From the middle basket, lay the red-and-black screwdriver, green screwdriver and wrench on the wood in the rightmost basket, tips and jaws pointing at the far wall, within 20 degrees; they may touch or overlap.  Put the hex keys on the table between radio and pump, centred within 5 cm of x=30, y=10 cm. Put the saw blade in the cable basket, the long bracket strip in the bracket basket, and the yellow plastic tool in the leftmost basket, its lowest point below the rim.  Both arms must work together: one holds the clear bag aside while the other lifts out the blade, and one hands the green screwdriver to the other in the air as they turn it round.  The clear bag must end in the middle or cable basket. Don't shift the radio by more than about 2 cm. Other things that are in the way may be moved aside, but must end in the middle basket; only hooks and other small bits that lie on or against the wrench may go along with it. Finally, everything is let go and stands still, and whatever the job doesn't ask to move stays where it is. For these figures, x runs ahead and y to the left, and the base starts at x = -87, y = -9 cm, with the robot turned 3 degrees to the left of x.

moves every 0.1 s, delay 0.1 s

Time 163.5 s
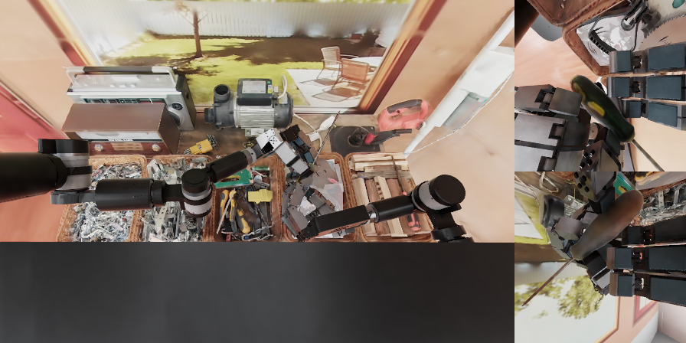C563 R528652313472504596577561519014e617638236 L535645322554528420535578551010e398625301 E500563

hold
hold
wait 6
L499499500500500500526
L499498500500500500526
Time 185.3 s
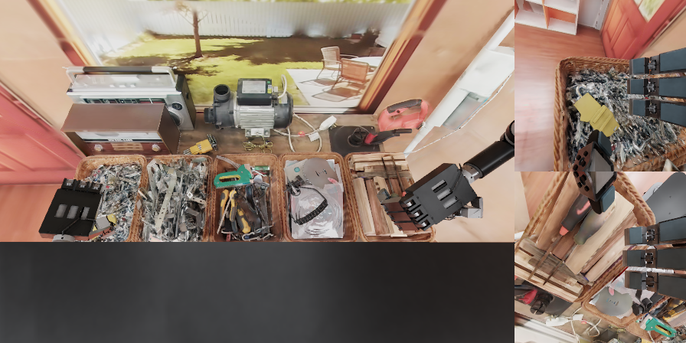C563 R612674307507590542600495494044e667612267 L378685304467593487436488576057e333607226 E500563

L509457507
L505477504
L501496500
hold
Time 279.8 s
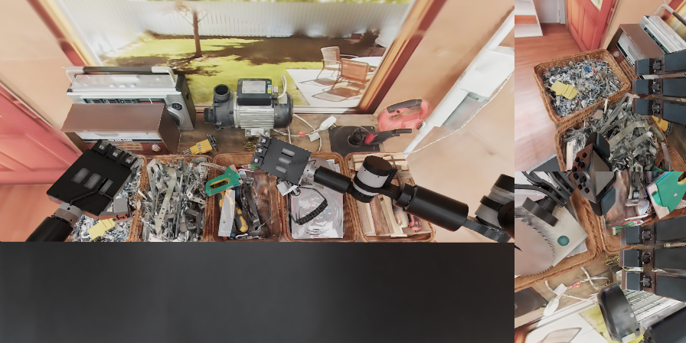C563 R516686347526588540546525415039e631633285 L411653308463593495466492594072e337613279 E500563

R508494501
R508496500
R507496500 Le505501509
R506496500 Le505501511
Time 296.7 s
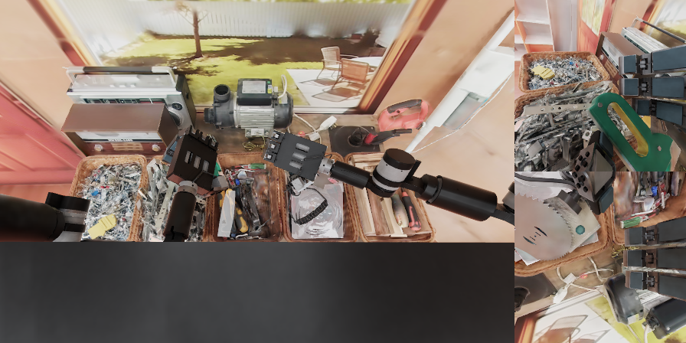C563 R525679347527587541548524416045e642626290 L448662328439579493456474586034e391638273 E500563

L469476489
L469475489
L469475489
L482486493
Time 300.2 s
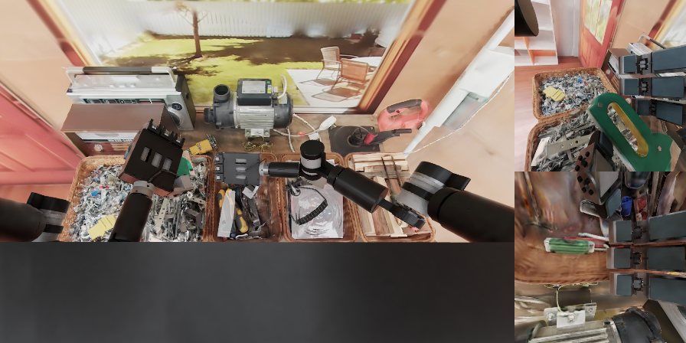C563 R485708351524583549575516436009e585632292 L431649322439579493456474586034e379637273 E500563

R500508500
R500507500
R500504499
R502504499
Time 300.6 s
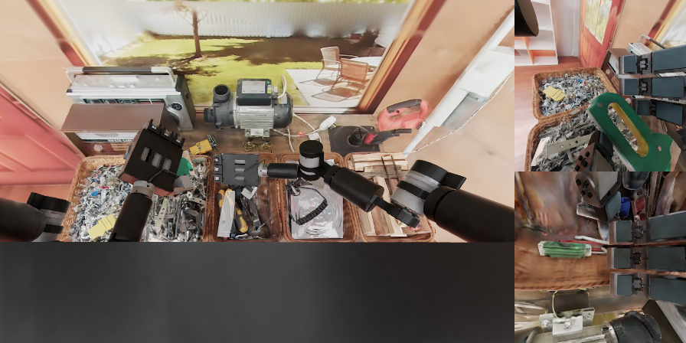C563 R483710351523584549575516436008e582631292 L431649322439579493456474586034e379637273 E500563

R504503499
R506502499
R507502498
R507502498
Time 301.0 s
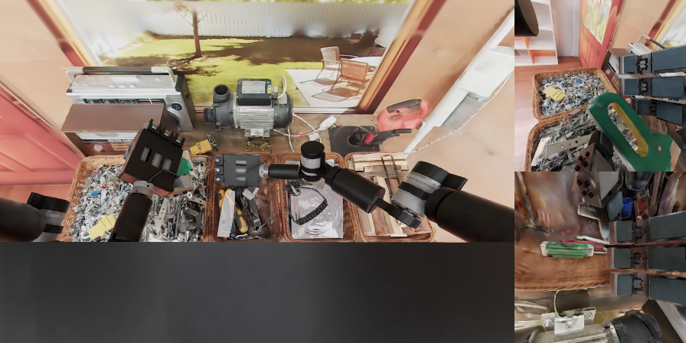C563 R485710351523584550575518436008e583631292 L431649322439579493456474586034e379637273 E500563

R506502498
R505502498
R505502499
R504502498
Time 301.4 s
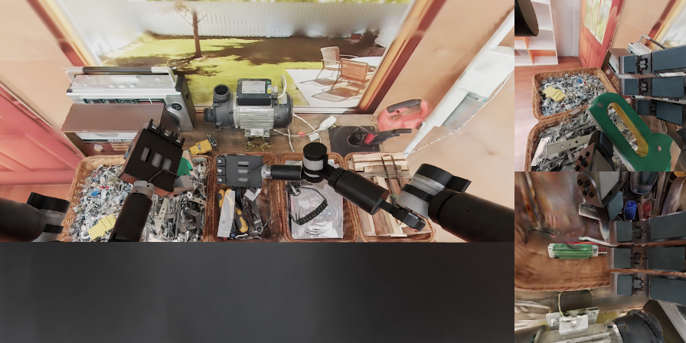C563 R486710350523584550575518436008e586632291 L431649322439579493456474586034e379637273 E500563

R504502498
R504502499
R504501499
R503501499
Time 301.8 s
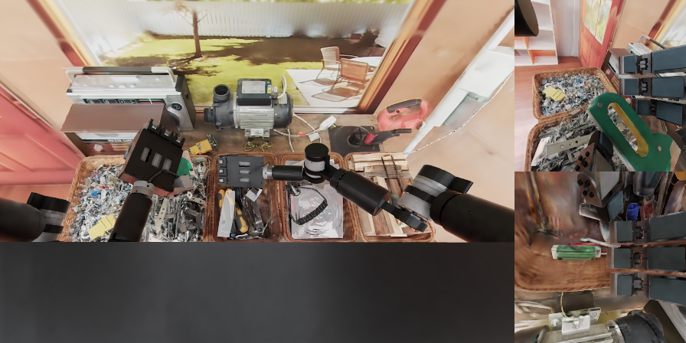C563 R487710349523584550575518436008e587633291 L431649322439579493456474586034e379637273 E500563

R503502499
R503502499
R503502499
R504502498
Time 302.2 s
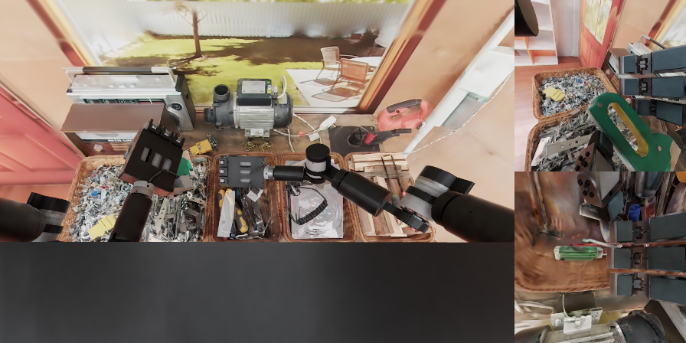C563 R488710349523584550575518436008e588633290 L431649322439579493456474586034e379637273 E500563

R504501498
R504501499
R504502499
R503502499
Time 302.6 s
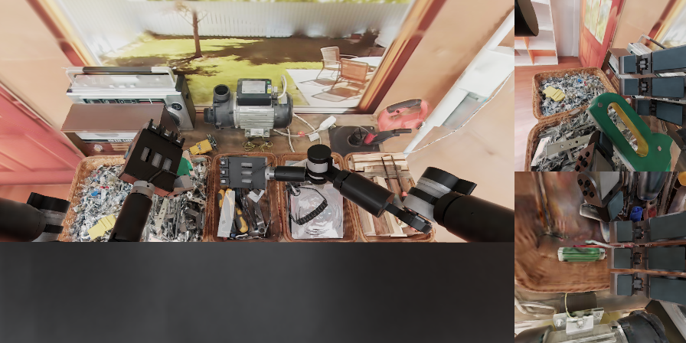C563 R489710349523584550575517436008e590634290 L431649322439579493456474586034e379637273 E500563

R502502499
R502501499
R502501500
R501502500
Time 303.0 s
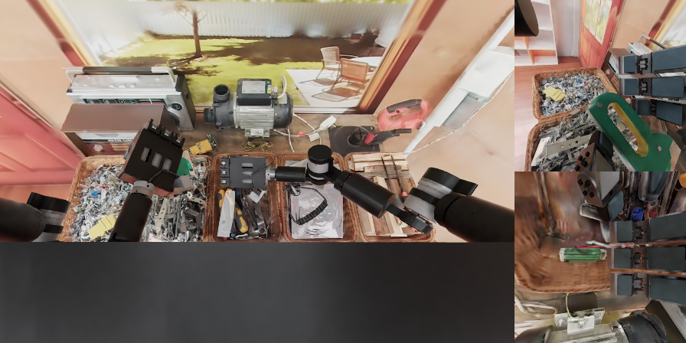C563 R489710348523584550575517436008e590634290 L431649322439579493456474586034e379637273 E500563

hold
R501501500
R502501500
R502502500
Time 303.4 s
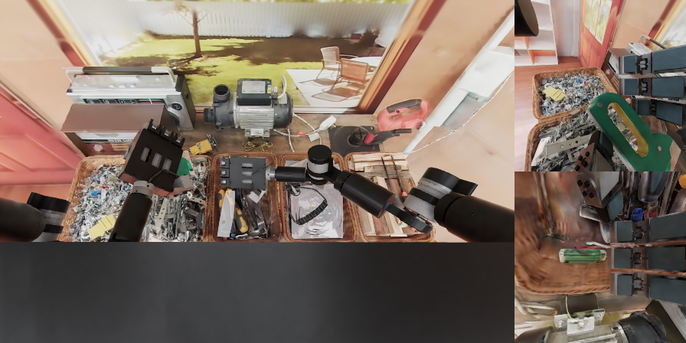C563 R489710348523584550575517436009e590634290 L431649322439579493456474586034e379637273 E500563

R501502500
hold
hold
hold
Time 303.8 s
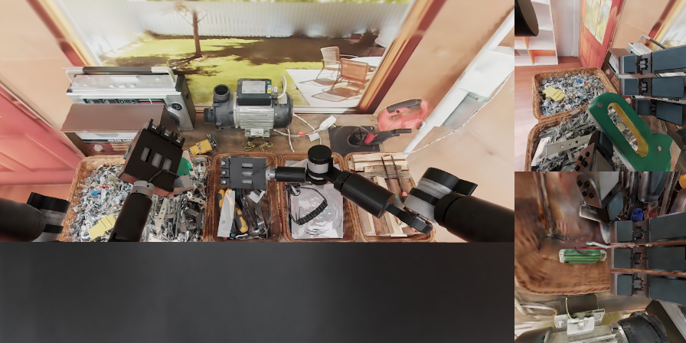C563 R489710348523584550575517436009e590634289 L431649322439579493456474586034e379637273 E500563

R502501500
R504501498
R506501496
R507502495
R507502495
R505496497
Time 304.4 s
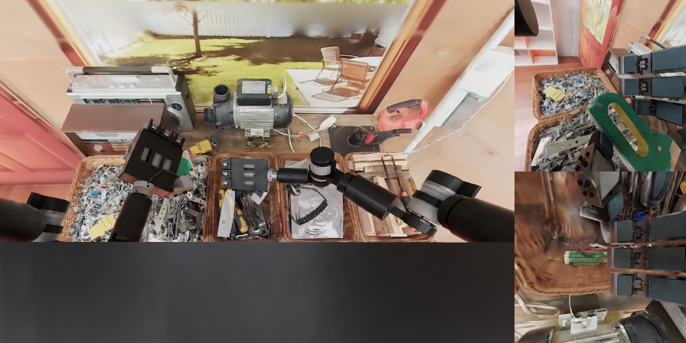C563 R491710347523583550575518436009e593635289 L431649322439579493456474586034e379637273 E500563

R503491499
R502489501502500498514
R502490500504501497514
R504491500505501496522
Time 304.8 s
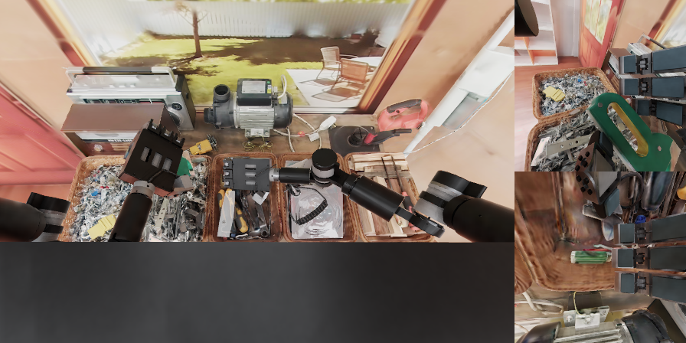C563 R493707346525583550575516436022e598636288 L431649322439579493456474586034e379637273 E500563

R507491501506502495517
R507493502505501496523
R505496503503500498517e501503491
R504498502502501499505e498504489
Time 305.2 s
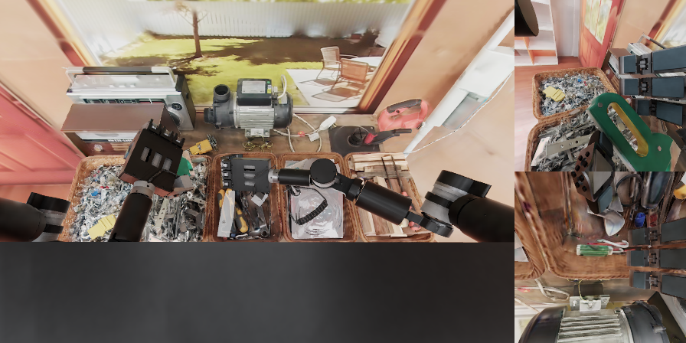C563 R495704346530578555575516436057e602636288 L431649322439579493456474586034e379637273 E500563

R504499500
R504499500501500499500
R504499501
R503500501501500499518
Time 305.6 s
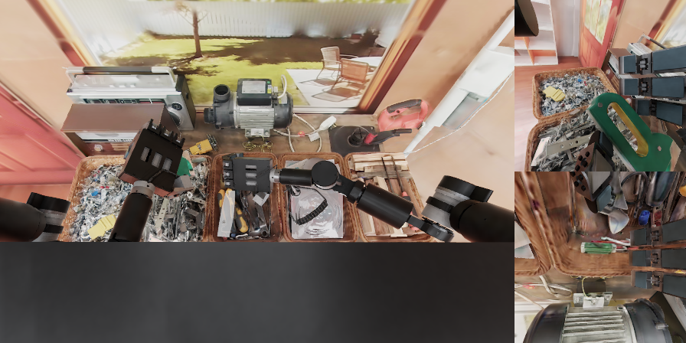C563 R496703346532577556575516435059e602637286 L431649322439579493456474586034e379637273 E500563

R503500500501500499518e499502494
R503499501501500499505e499502493
R503500500
R502500500
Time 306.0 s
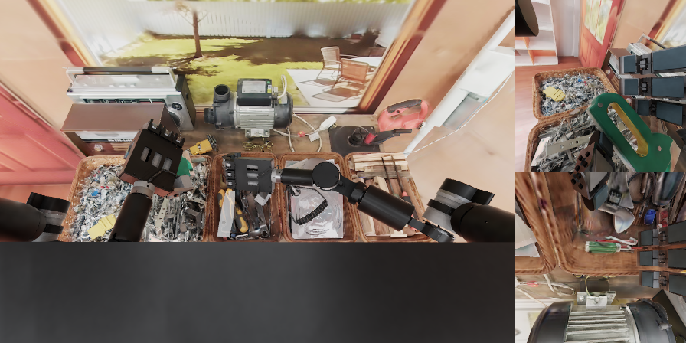C563 R498703347533576556575516435077e602638284 L431649322439579493456474586034e379637273 E500563

R502500500
R503499500501501499500
R503499501
R503500501
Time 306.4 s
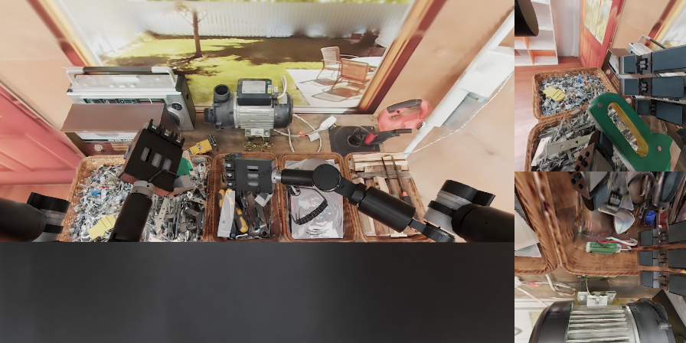C563 R498703346534575557574516435077e603638283 L431649322439579493456474586034e379637273 E500563

R502500501
R502499501
R502499501501500499500
hold
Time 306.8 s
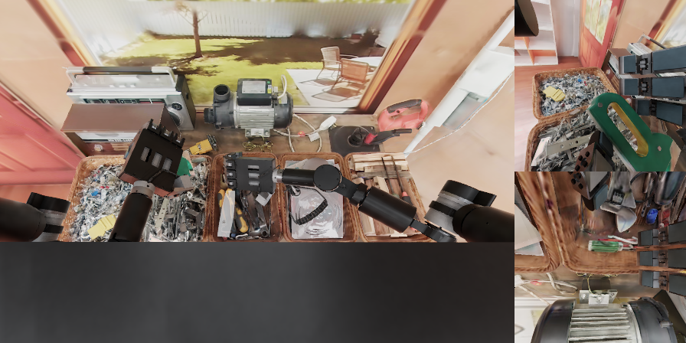C563 R499702347534575557574516435077e603638283 L431649322439579493456474586034e379637273 E500563

hold
hold
hold
R500501499499500501500
R500502499
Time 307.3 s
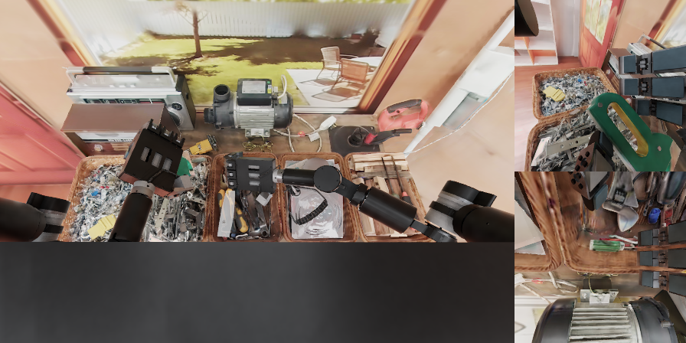C563 R499702347534574557574516435077e603638283 L431649322439579493456474586034e379637273 E500563

R500502500499501501500
R500502500
R500503499499501501500
R500503500
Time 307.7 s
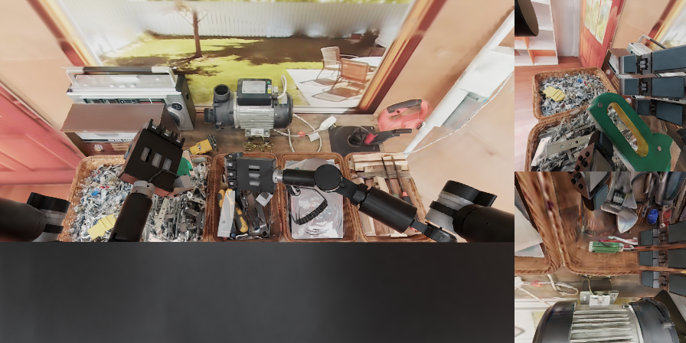C563 R499703347534576556574516434077e604638283 L431649322439579493456474586034e379637273 E500563

R500502500498501501500
R499502499
R499502500499501501500
R500502500
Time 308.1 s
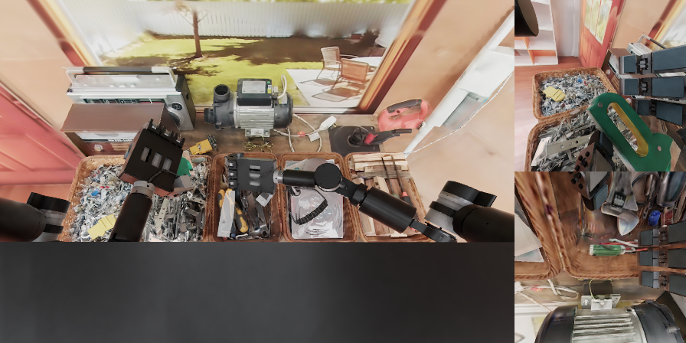C563 R499705346533577554573515433077e603638283 L431649322439579493456474586034e379637273 E500563

R500502500499501501500
R499502500498501501500
R500502499
hold
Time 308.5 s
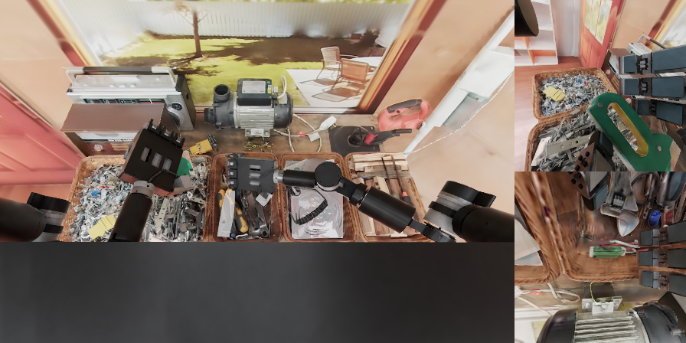C563 R499705346533579552571515432077e603638283 L431649322439579493456474586034e379637273 E500563

R500501500
R500502501
R500503501
R500502500
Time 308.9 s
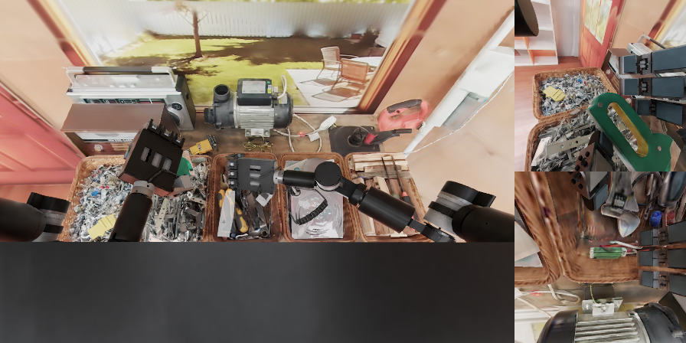C563 R499706346533579552571515432077e603638283 L431649322439579493456474586034e379637273 E500563

R500502499
R500502500
R499502500
R499502500
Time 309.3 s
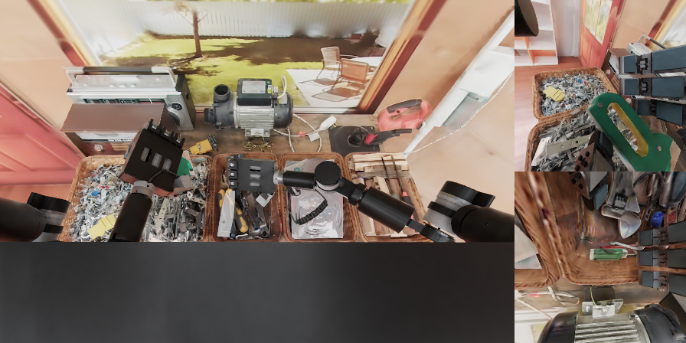C563 R499707346533579552571515432077e602638283 L431649322439579493456474586034e379637273 E500563

R500502500
R500503500
R500503500
R500502500
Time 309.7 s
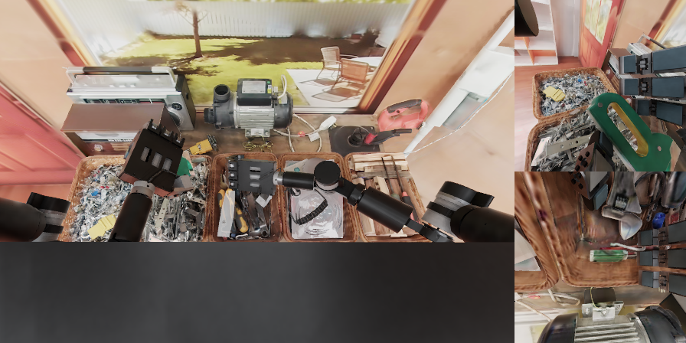C563 R499708346533578552571515432077e602638283 L431649322439579493456474586034e379637273 E500563

R500502500
hold
hold
hold
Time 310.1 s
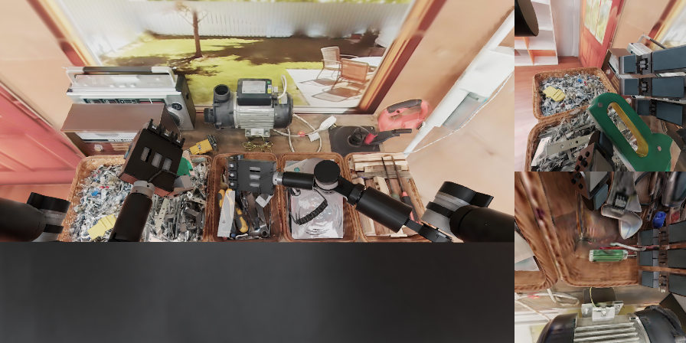C563 R499709347533578553571516432077e601638283 L431649322439579493456474586034e379637273 E500563

hold
hold
R499500500500499500494
R498501500500497501494
R498500500
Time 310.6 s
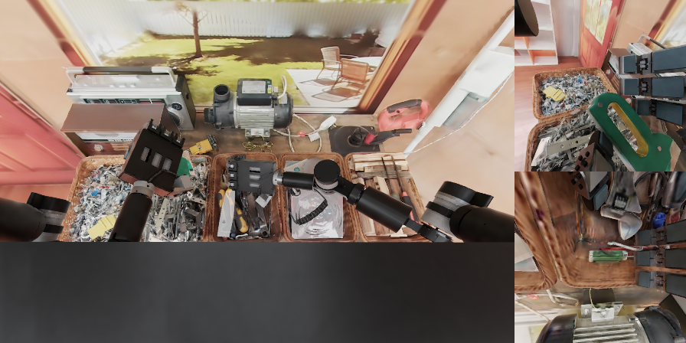C563 R499709346532578553572516433071e601638283 L431649322439579493456474586034e379637273 E500563

R498500500500498501495
R498502501501497500494
R498502500
R499500500500499501500
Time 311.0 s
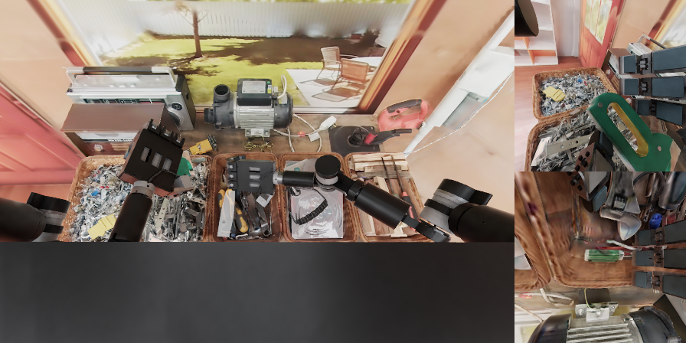C563 R498709347530579554574517435065e600638284 L431649322439579493456474586034e379637273 E500563

R500501500500499501492
R500501500500500500492
R500501500500500500493
R500502500500500500491
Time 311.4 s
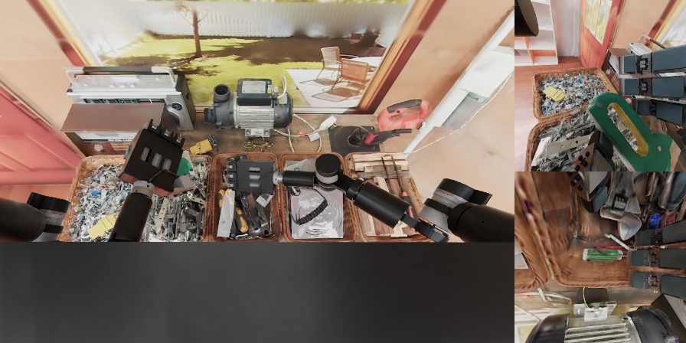C563 R497709347528579555575518436053e600637284 L431649322439579493456474586034e379637273 E500563

hold
R500500500
hold
hold
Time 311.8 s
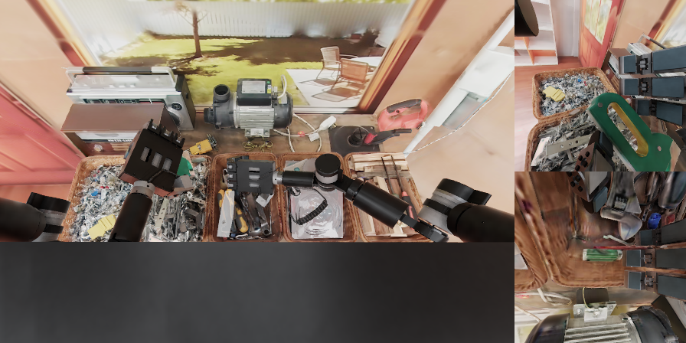C563 R497709347528578555575518436048e599638284 L431649322439579493456474586034e379637273 E500563

hold
R500498499
R500495499501500500500
R500493500503500501500
R500491500504500501500
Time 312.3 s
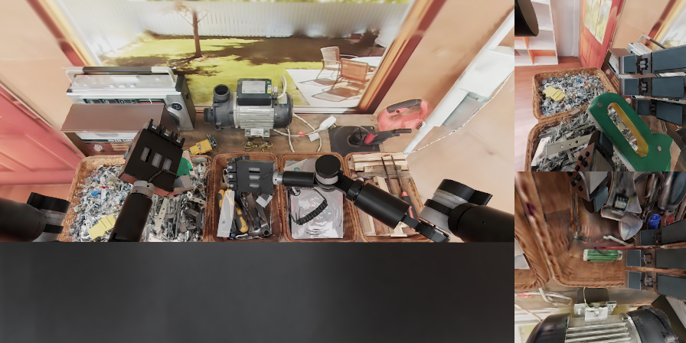C563 R497708346528578556575518436048e600638284 L431649322439579493456474586034e379637273 E500563

R501490499505500501500
R501490499506500501500
R501489497506500502500
R501488497506500502500
